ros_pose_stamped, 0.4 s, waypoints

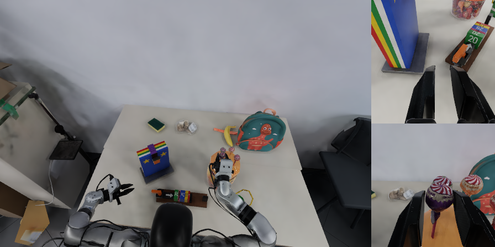R 373 -184 289, 100 0 -2, 0 -100 1, 26. L 250 228 128, 52 -78 -36, -83 -56 3, 14. Camera -78 -38 1030, 64 3 -77, 8 -100 3
right_pose: {position: {x: 0.3727, y: -0.1837, z: 0.2890}, orientation: {x: 0.713, y: 0.002, z: 0.701, w: 0.002}}
right_gripper: {position: 0.0265}
left_pose: {position: {x: 0.2500, y: 0.2283, z: 0.1275}, orientation: {x: 0.732, y: -0.377, z: 0.496, w: 0.275}}
left_gripper: {position: 0.0145}

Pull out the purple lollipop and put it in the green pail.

right_pose: {position: {x: 0.3663, y: -0.1932, z: 0.3380}, orientation: {x: 0.704, y: 0.010, z: 0.710, w: 0.022}}
right_gripper: {position: 0.0241}
left_pose: {position: {x: 0.2500, y: 0.2282, z: 0.1275}, orientation: {x: 0.732, y: -0.377, z: 0.496, w: 0.275}}
left_gripper: {position: 0.0149}
